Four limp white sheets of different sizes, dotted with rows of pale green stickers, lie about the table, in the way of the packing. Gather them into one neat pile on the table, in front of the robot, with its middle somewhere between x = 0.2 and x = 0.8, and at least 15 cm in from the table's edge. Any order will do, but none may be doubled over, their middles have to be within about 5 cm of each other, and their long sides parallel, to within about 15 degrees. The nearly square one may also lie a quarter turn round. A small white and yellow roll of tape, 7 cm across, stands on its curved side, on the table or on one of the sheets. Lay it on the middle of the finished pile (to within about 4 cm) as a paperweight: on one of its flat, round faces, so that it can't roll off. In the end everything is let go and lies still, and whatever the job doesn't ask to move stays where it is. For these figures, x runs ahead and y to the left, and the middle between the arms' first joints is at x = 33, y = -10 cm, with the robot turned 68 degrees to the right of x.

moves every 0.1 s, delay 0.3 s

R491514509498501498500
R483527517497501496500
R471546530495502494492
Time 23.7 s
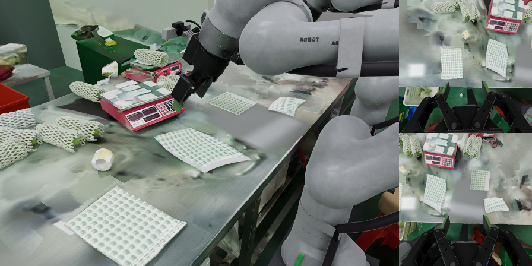C533 R582584540460587527556500583088e698540444 L491584410461588527556500583088e625539342

R462560540493503491492
R456569546491504489487
R452571549491504488494
R449569551491504488489
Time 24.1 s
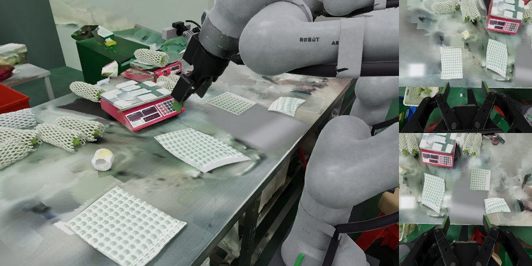C533 R579591544462589526557500582084e692534448 L491584410461588527556500583088e625539342

R447567551491504489494
R447566550491505490489
R447565549491505491494
R447565549491505491490
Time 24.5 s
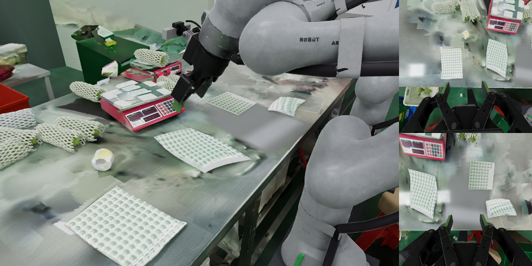C533 R568613556473594520559499581072e669518467 L491584410461588527556500583088e625539342

R447564549491505491494
R447564549492505491490
R448565549492504491494
R451563545491504491491
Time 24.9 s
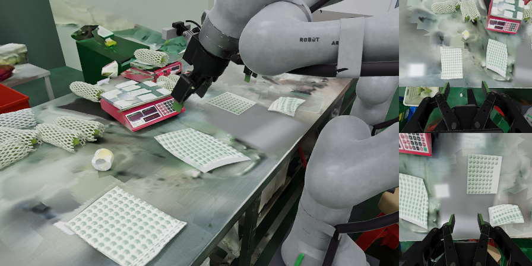C533 R555633569485598512562500579061e640515489 L491584410461588527556500583088e625539342

R452559543492504492495
R460547535493503494494
R467535529494503495500
R478518518496503498500
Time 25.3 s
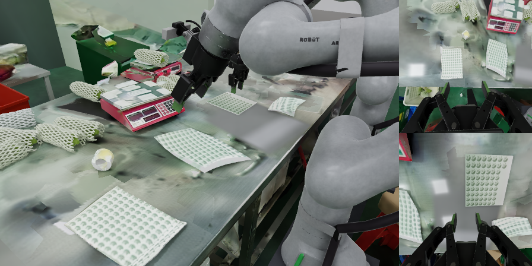C533 R542653582495600506564499577051e616525506 L491584410461588527556500583088e625539342

R486504510497503499500
R492496504498503501500
R496492499498503501500
R498492498498503501500
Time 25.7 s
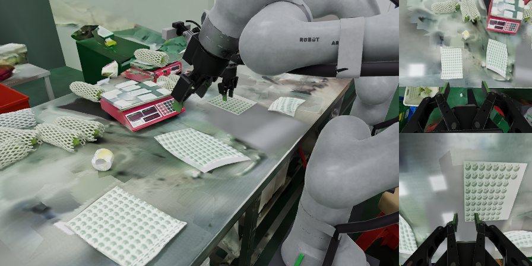C533 R534666590501600502565498576047e603537516 L491584410461588527556500583088e625539342

R498493497498503501500
R499494498
R499495498
R500497497
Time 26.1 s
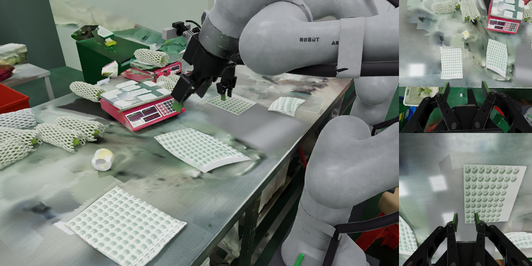C533 R533666591501600501565499576047e602539516 L491584410461588527556500583088e625539342

R500498497
R500499498
hold
R501501499
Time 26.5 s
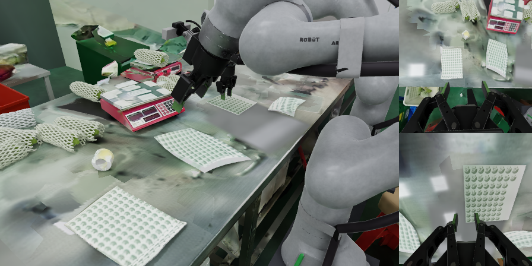C533 R532664591500600500567500575047e603538516 L491584410461588527556500583088e625539342

R502501499
R502501499
R502501499
hold
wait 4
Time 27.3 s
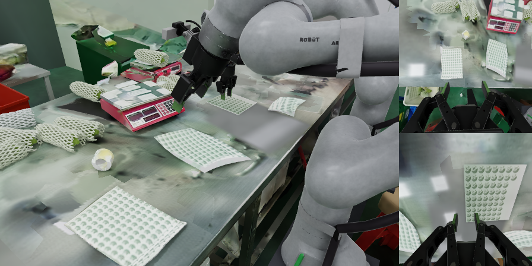C533 R532664590500600500567500574047e603538516 L491584410461588527556500583088e625539342

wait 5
R499517501 L489513495499500498500
R500533501 L479527489497500496500
R500543501 L463545482495500493491
R499549503 L450559476493501492491
R497542505 L442567473492501490486
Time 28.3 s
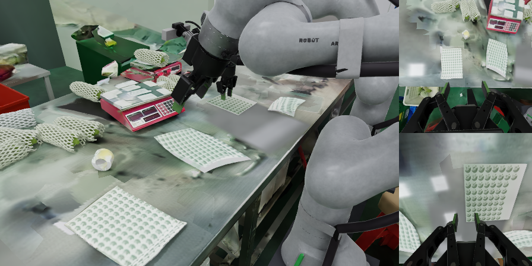C533 R533665590500600500567500574047e603538517 L491585410461588526556500583088e624538342

R496533505 L438570472491501490494
R494522506 L437569471490501489490
R493514506 L435566471489501490494
R492509507500499500460 L434564471489502490490
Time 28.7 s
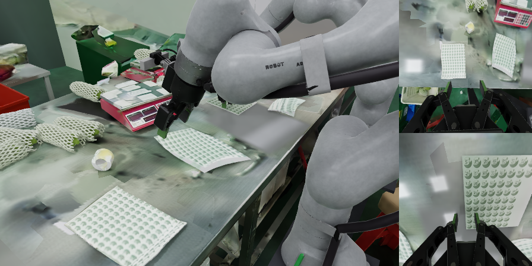C533 R534676589500600500567500574047e600542519 L480602404468592524555497583076e612528347

R493507507500499500460 L434564473489502490494
R493506507500499500460 L434564476491503490490
R493507507499499500469 L434565479492502490494
R493507507499499500483 L434566479492502490489
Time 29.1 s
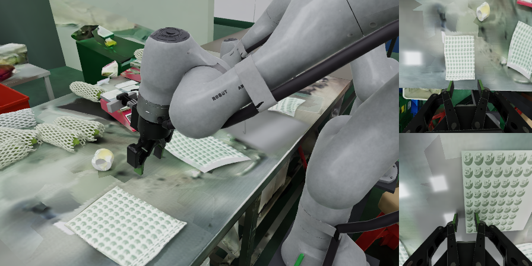C533 R534680589500600500567500574040e599544520 L465622394478596515554499584066e586516358

R493507507499499500492 L434567479491502490494
R495507506499499500492 L436564480492502491491
R497506504499499500492 L438561480492503491500
R501484505 L449549483494503492494
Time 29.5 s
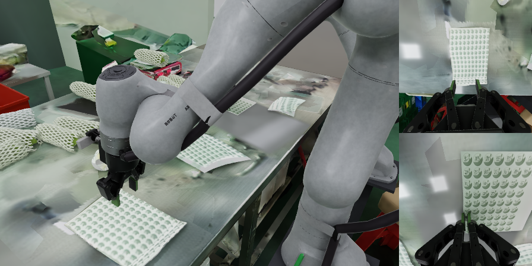C533 R534680589500600500567500574009e599544520 L450642386489599509554499584055e557515372

R505463506 L459537486496502494500
R513439512 L473520493499502496500
R520420516 L484507499
R529415520 L491498502502502499500
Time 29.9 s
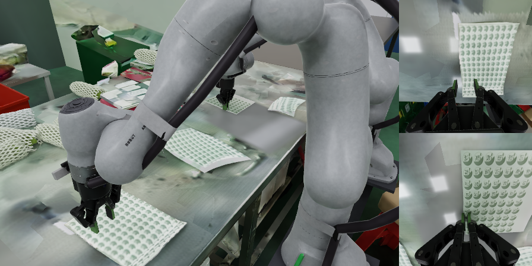C533 R532680591500600500567500574009e599545521 L435660380498600500554501584047e534525385

R534418521 L495494504503502499500
R532438516 L497494504503502499500
R527456511 L498495503
R519477504501499497492 L499497502
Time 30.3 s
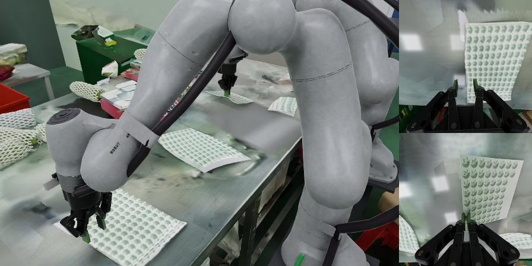C533 R535661598499600499567502574009e604539519 L430664378500600497555502584046e526530388

R512490500502499497492
R509496498502499497492
R508497498502499497492
R508497498502499497492
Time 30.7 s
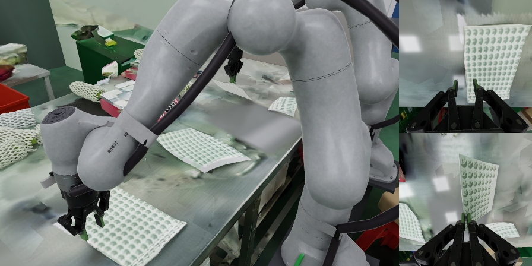C533 R541648602498600498567503574009e610534518 L429663378501600499556500583046e526530388

R508497498502499497492
R508497498502499497492
R507497497
R506497497
R505497497
